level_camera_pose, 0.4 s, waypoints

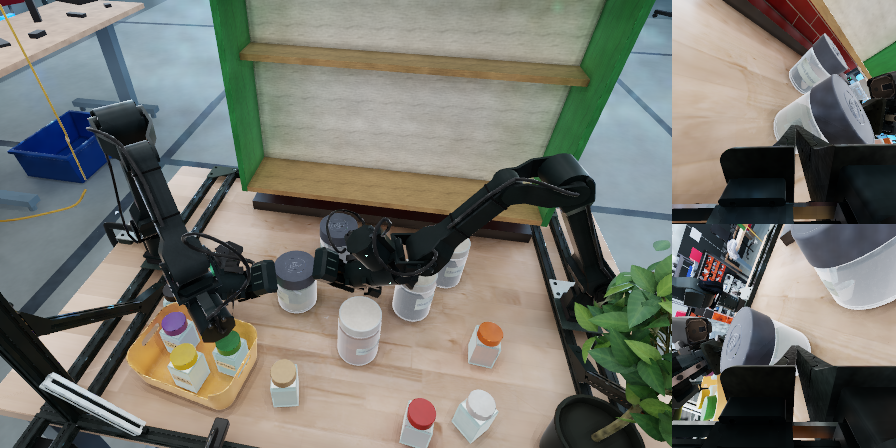R -17 655 570, -73 56 38, 67 68 29, 0. L -131 657 553, 65 55 53, 74 -62 -27, 0. Camera 717, 1 66 75, 100 -1 0
R496664393427556538567568529000 L467664388565555553574438473000

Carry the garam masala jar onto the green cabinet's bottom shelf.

R493661391427556539567568529000 L469663388565554553574438473000
